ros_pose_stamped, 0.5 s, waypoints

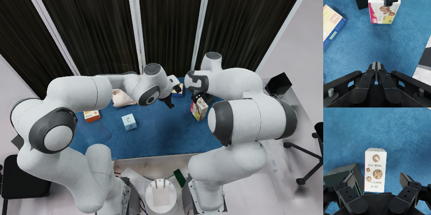R 437 -281 186, -3 0 -100, -45 89 2, 85. L 377 -82 240, 10 -24 -96, -91 -42 1, 1. Camera -198 -5 1105, 54 -3 -84, -7 -100 -1
right_pose: {position: {x: 0.4375, y: -0.2809, z: 0.1862}, orientation: {x: 0.232, y: -0.973, z: -0.005, w: 0.013}}
right_gripper: {position: 0.0847}
left_pose: {position: {x: 0.3766, y: -0.0820, z: 0.2397}, orientation: {x: 0.835, y: -0.534, z: 0.109, w: 0.075}}
left_gripper: {position: 0.0012}

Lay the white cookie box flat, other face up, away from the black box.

right_pose: {position: {x: 0.4440, y: -0.2834, z: 0.1290}, orientation: {x: 0.204, y: -0.979, z: 0.001, w: 0.003}}
left_pose: {position: {x: 0.3772, y: -0.0797, z: 0.2392}, orientation: {x: 0.838, y: -0.530, z: 0.108, w: 0.070}}
left_gripper: {position: 0.0004}
